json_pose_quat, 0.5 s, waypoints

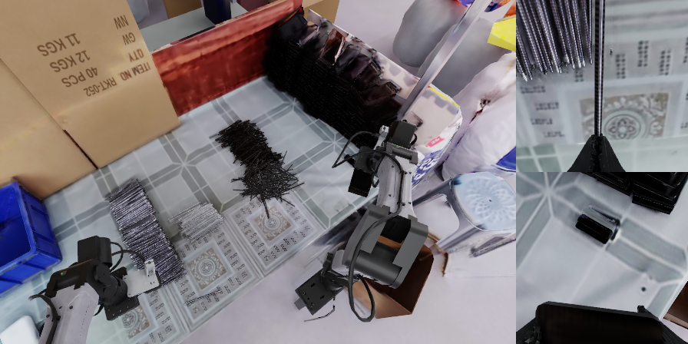R 193 -560 138, 39 -35 -85, -82 -55 -15, 53. L 270 206 80, -1 1 -100, -99 11 1, 3. Camera 9 -16 861, 42 -30 -86, -57 -82 0
{"right": {"position": [0.193, -0.560, 0.138], "rotation": [0.061, 0.839, -0.471, 0.265], "gripper": 0.053}, "left": {"position": [0.270, 0.206, 0.080], "rotation": [0.001, 0.669, -0.744, -0.005], "gripper": 0.003}}

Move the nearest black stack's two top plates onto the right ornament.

{"right": {"position": [0.213, -0.455, 0.120], "rotation": [-0.036, 0.956, -0.138, 0.258], "gripper": 0.013}, "left": {"rotation": [0.000, 0.669, -0.744, -0.005], "gripper": 0.000}}
